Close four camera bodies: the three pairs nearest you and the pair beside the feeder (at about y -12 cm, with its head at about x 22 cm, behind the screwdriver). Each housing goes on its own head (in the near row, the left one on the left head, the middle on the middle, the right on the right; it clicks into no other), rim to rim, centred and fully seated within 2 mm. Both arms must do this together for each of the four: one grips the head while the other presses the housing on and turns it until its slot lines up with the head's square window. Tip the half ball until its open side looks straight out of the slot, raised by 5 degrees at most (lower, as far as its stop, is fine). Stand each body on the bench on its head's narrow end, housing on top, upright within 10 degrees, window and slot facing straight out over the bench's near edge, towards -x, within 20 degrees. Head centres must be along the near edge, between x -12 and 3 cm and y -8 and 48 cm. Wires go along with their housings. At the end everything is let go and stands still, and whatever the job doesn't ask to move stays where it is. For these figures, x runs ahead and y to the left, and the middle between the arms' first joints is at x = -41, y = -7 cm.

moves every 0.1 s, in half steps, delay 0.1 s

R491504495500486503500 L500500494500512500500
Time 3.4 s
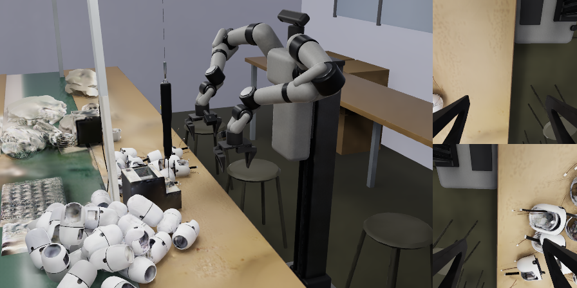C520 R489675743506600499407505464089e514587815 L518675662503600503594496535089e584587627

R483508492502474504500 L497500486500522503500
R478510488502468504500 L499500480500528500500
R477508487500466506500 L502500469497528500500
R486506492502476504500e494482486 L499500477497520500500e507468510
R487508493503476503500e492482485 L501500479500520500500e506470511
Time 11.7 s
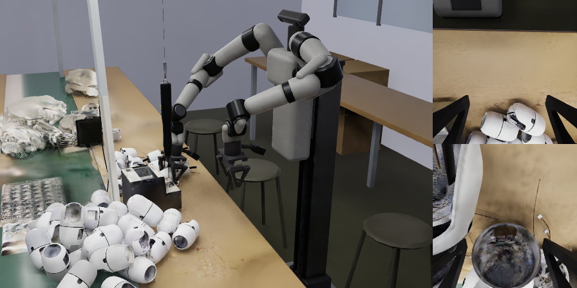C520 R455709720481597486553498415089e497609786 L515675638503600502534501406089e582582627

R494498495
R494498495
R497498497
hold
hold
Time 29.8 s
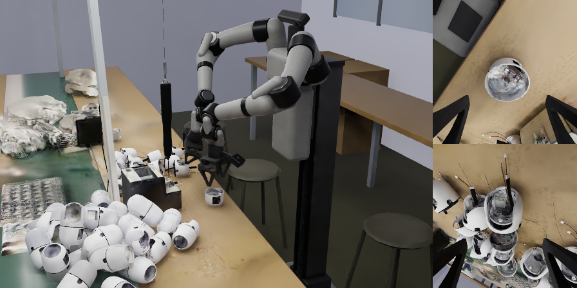C520 R470689733462585537512544411089e498586784 L501693675500600500447501415089e553599636

R499512504501496501500 L493504510
R499512501 L496504510
R501512501 L496506510
R500510500 L497506509
R500508500 L497504506
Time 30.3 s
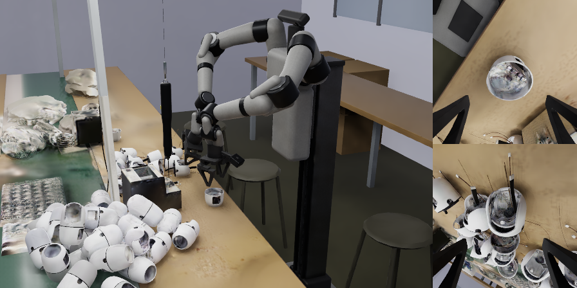C520 R470691735461584538513546412089e498587783 L500693677500600500447500415089e552599636

R501506499 L502504504
R501504496 L500504503
R501504496 L500504503
R501504499 L500504503
L501504501
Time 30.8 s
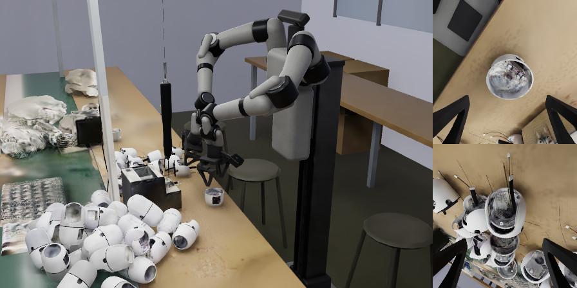C520 R470692735461584537513545412089e498587783 L500693677500600500447500415089e551600637

L501502501
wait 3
L498520496500496500500
L498536493499492499500
L501530493499492499500
L499524499
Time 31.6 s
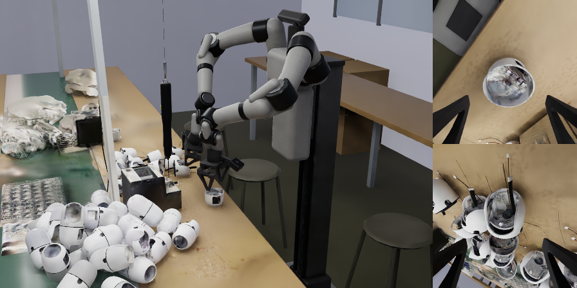C520 R470692735461584537513545412089e498587783 L500698676500600500450500413089e551602637

L499524501
L500528500
L501522501
L500516503
L499514501
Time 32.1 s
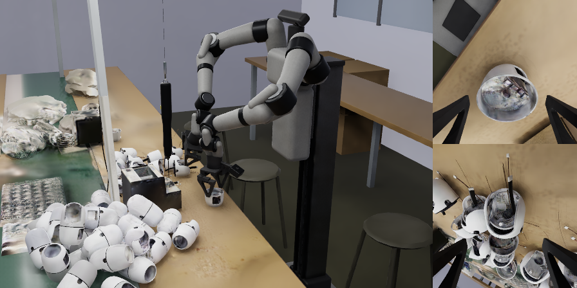C520 R470692735461584537513545412089e498587783 L499703676500600499451499413089e550606638

L500512500
L501512501
L501510501
L501510501
L500508503
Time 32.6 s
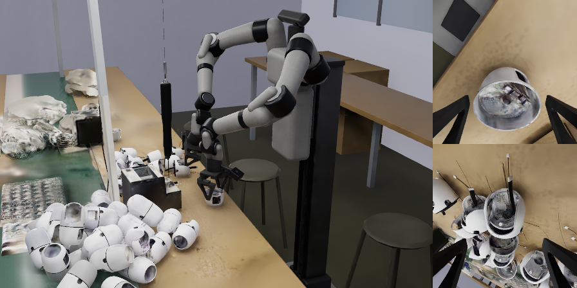C520 R470692735461584537513545412089e498587783 L499706676500600499451499413089e550608638

L500504503
hold
hold
hold
R499510504 L500498500500500500493
R495522509499498501500 L500500500500500500493
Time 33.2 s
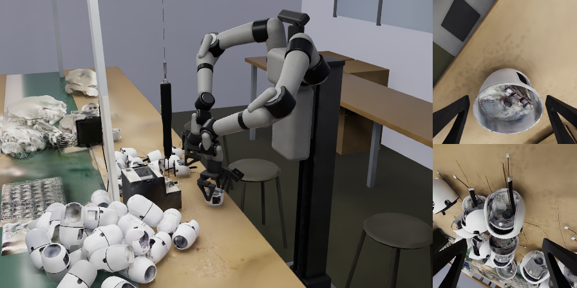C520 R470692735461584537513545412089e498588783 L499707676500600499451500413088e550608639

R496530513 L500500500500500500486
R499526513 L500498500500500500486
R496522510 L500500500500500500486
R493520507 L500500500500500500486
R495522511 L500500500500500500493
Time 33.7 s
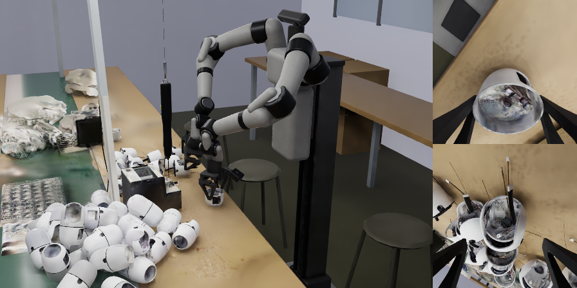C520 R469698737460584536515545412089e498590784 L499707676500600499451500413070e550608639

R496520510 L500500500500500500493
R495518509 L500500500500500500493
R496510504
R497508503
R497510503
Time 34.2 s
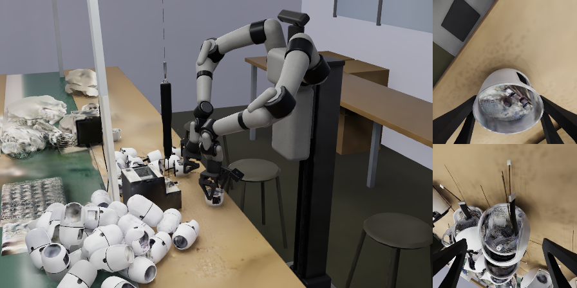C520 R468702739460584536515545412089e498593783 L499707676500600499451500413069e550608639

R497512506
R497512506
R496510504
R496510504
R497506503
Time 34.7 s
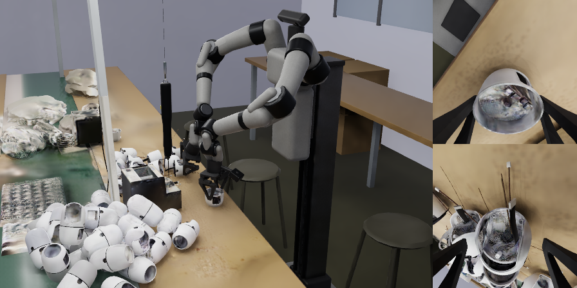C520 R467705740460584536515545412089e497594783 L499707676500600499451500413069e550608639

R497506503 L500496500
R496506504 L500494500
R496508504 L499492499
R497510506 L499490499
R499510504 L499488501
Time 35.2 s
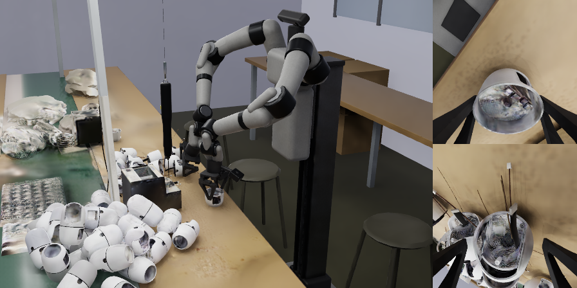C520 R467706741460584536515545412089e497595783 L500707676500600500451500413069e550608638

R500506503 L496490502
L497492497499480501490
L499494499500460500490
L494494495500430503490
L497498494499410501490
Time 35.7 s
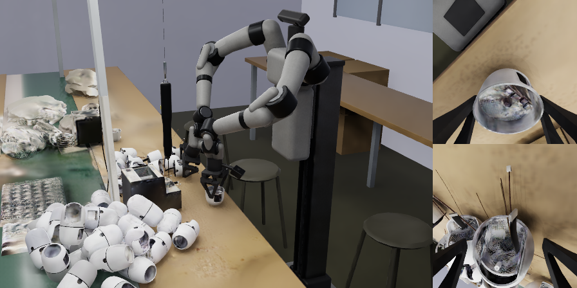C520 R467707742460584536514545412089e497596783 L500706678500600501469501405069e552608637

L501500487497400500490
L501498493499402499490
L507500496500402497490
L510502495500404497490
L513502495500404497490
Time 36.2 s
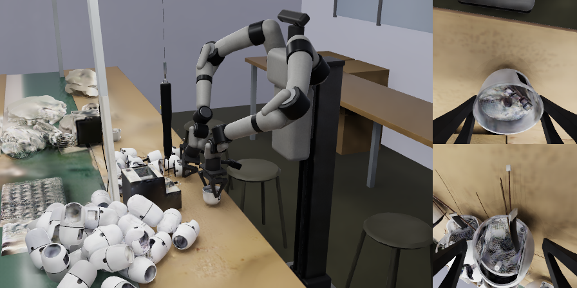C520 R467707742460584536514545412089e497596783 L498705677498600501553501415069e560608632

L511502497500404497490
L511502500500404497490
L510502504500404497490
L509502505503404497490
L502498507503404500490
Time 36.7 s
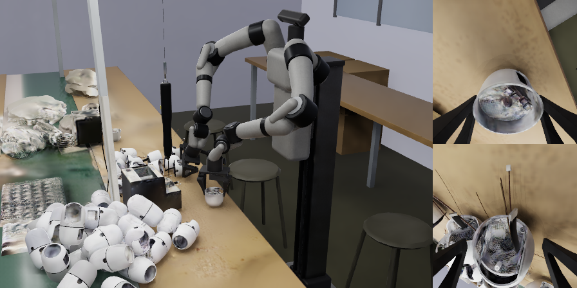C520 R467707742460584536514545412089e497596783 L500706675500600498599500487069e566615632

L498496514504404501490
L498498517504404501490
L499500516503426500490
L501502517503446500490
L499502513504472501490
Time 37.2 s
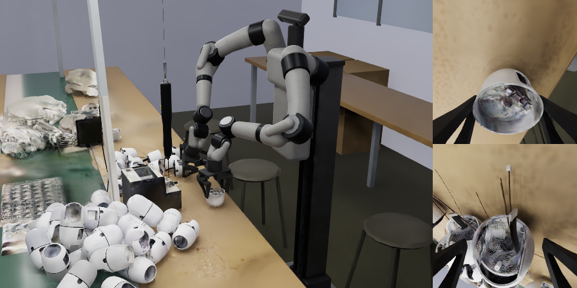C520 R467707742460584536514545412089e497596783 L500706675501600499580500560069e564630638

L496504507503492503490
L497504506
L494502500
L494504500
L493502502
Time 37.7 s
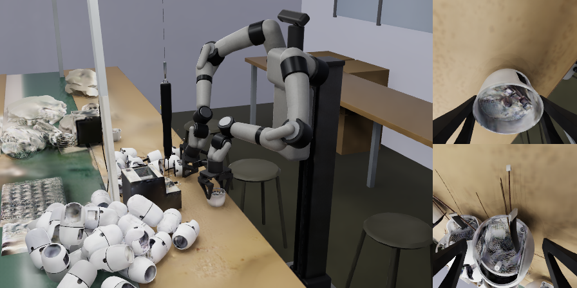C520 R467707742460584536514545412089e497596783 L501707676501600500574499567069e565634640

L493500502e493494499
L496500502
L494500500
L496500499
hold
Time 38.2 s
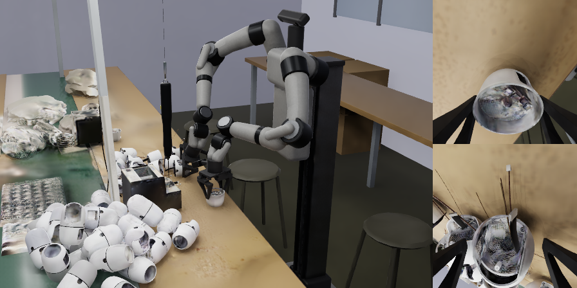C520 R467707742460584536514545412089e497596783 L500707676500600500575500567069e564634640

hold
hold
R500500500499500501493 L500500500501500499522
R500500500499500501493 L500500500500500500522
R499500501500500500486 L500500500500500500517
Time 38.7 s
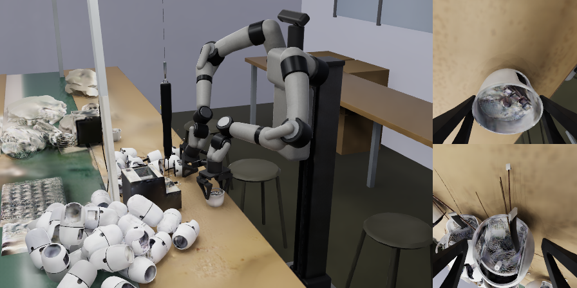C520 R466707742460584536514544411084e497596783 L500707676500600501575499566080e564633640

R500500500500500500486
R500500500500500500486
R499500501500500500486
R500500500500500500486
R500500500500500500486
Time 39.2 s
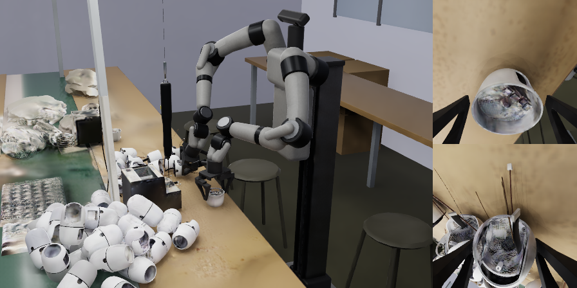C520 R466707742460584536514544411067e497596783 L500707676500600501575499566089e564634640

R500500500500500500493
R500500500500500500493
R500500500500500500493 L500500500504498504500
L499500501509498508500
R504490496 L503502503510500510500
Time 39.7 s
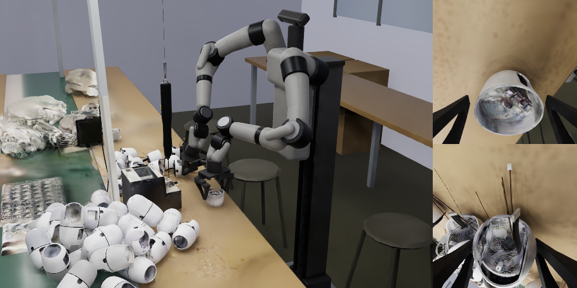C520 R466707742460584536514544411067e497596783 L499707676498600503574500567089e565634640

R505480491 L510508501510500507500
R507472487 L507506501510500507500
R501468496 L503504500509500508500
R501468496 L504504501509500508500
R500478497 L506504503507500504500
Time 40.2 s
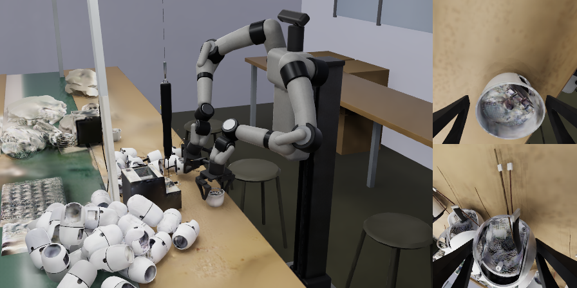C520 R468703739460585534515543411067e498594783 L499707677490599511574501567089e573638639

R499476499 L506504500506500503500
R501472501 L501500501504500504500
R501466499 L500500500504498504500
R500466497 L503502503506500503500
R500466497 L501502501506500505500e512496493
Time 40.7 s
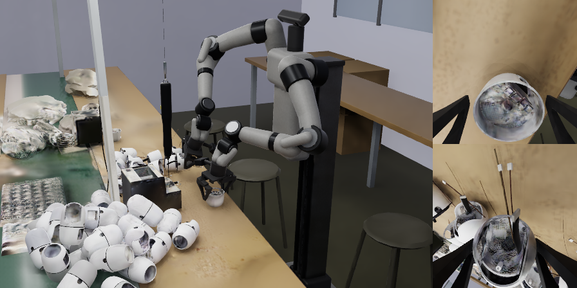C520 R469697737459585534515543411067e498590784 L499707677486598515574500567089e577639638

R501472499 L503500500504500504500e510492493
R503472497500506497490 L501500499504500504500
R505472494497510492490 L499498499506500505500
R504470490494510492490 L503502503506500505500
R504470493496508493490 L504504501506500505500
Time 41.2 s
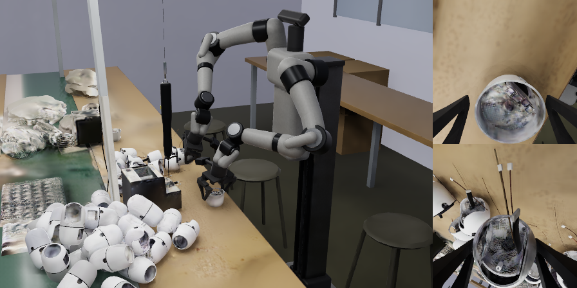C520 R470691734464587534513541409067e499587785 L499707677482596519574500567089e581639637

R507480496498506493490 L503502503504500504500
R508484488494512489490 L503502500507500507500
R511486483488518483490 L500500503510500510500
R509490487490516485490 L504504498507498507500e519492491
R514498488487516482490 L507506504510500507500e519490491
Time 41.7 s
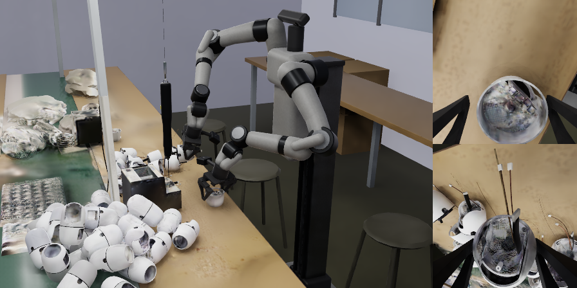C520 R472686730474592530507533406067e499585787 L498707677475594525573501568089e586640638

R516502482484520477490 L503502500510500510500
R507500487488516483490 L504504493507498507500
R507500487488516483490 L509504505509500505500
R516502482485520478490 L504502504512500508500
R509500487488516483490 L501500499509500508500
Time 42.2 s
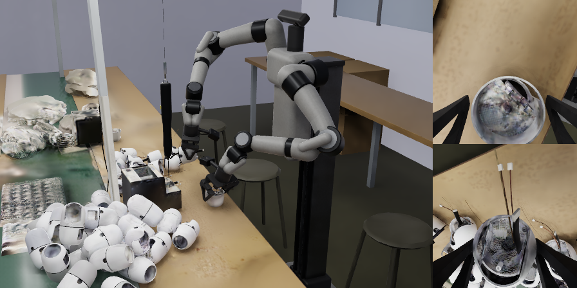C520 R475686725493598521499521402067e499587788 L498708677469589533573501568089e591640637

R509500487488516483490 L506506500507500507500e512484490
R515500481484520479490 L504504504510500510500e512482487
R508498486487516485490 L503504497507500507500
R509500487488516483490 L505506494507500507500
R515500481485520478490 L503506497510500510500
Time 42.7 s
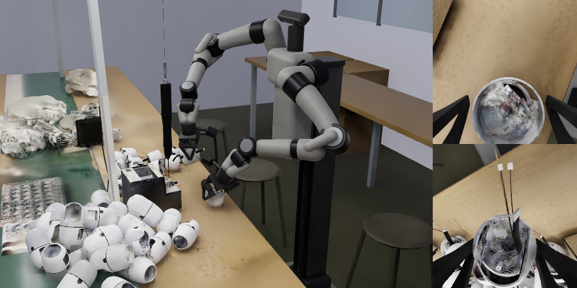C520 R478685720509599509487510401067e499589790 L498707678462583540573501568089e595637635

R508500486488516483490 L506508497507498504500
R509500487488516483490 L508510497507498504500e505486491
R513498480484520479490 L503504497510500510500e507482490
R509498484487516485490 L505508494506500505500
R509500487488516483490 L506506497506500505500
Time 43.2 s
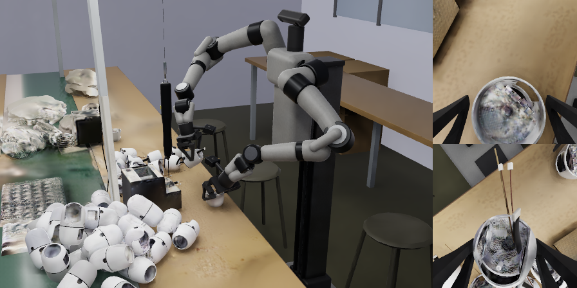C520 R480685715524597494474501404067e499593792 L498707678455577546573501568089e598636634

R513498480485520478490 L501504499510498510500
R508498483488516483490 L504508496509498505500
R511500485487516482490 L507510496509498505500e504492496
R512498478482520478490 L503504500510500510500e504490496
R505500486487516485490 L506508497506500505500
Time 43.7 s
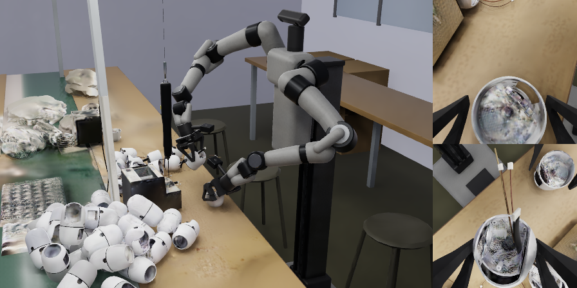C520 R483684710537591479460495408067e499597793 L497707678449569552572501569089e600635634

R509502487488516483490 L506504500509500505500
R513496477484520479490 L504504501512500508500
R508496483488516483490 L507510496507500504500
R508500486488516483490 L506508497507500504500
R508494477484520479490 L501502501510500510500
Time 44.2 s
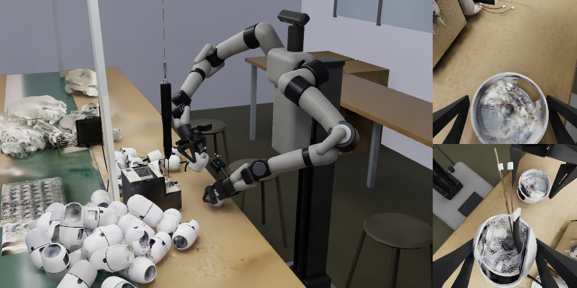C520 R486684705545582464447491416067e500601795 L498708678445562556572501570089e601635634

R507498484485516484490 L504506498507500507500
R511500485487516482490 L507508501509500505500
R509496478484520479490 L503502503513500509500
R507496484487514485490 L503504500510500507500
R508498486488516483490 L506508503510500504500
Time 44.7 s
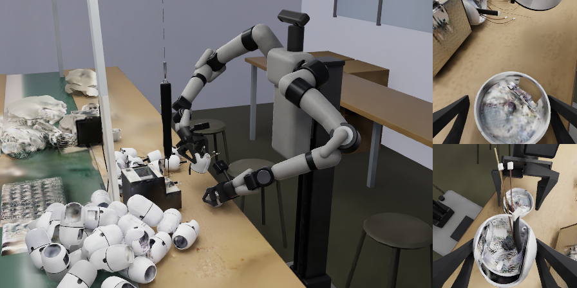C520 R488683700550569447434490425067e501606796 L498708677440553560571502570089e603637636

R506494479484520479490 L502502504513502509500
R505496483487516485490 L501502501509502508500
R509500484487516482490 L504506504509500505500
R509496478484520479490 L502502504510500510500
R508496483485516484490 L501504501510500507500
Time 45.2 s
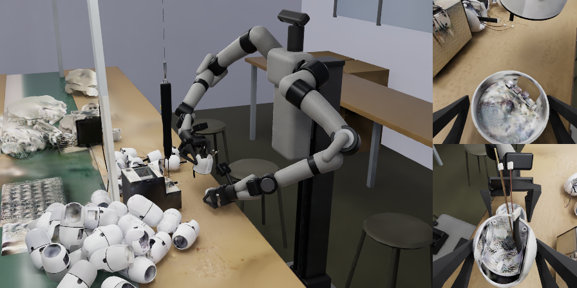C520 R490682695550554433423492436067e502611797 L498708677436543564571501570089e604640638

R511500483487514485490 L504506501509500505500
R508496477485516484490 L500500503509500508500
R509494473485516484490 L501502501509500508500
R515500475491510486490 L504504504507502504500
R513500474493506490490 L503502503506502503500
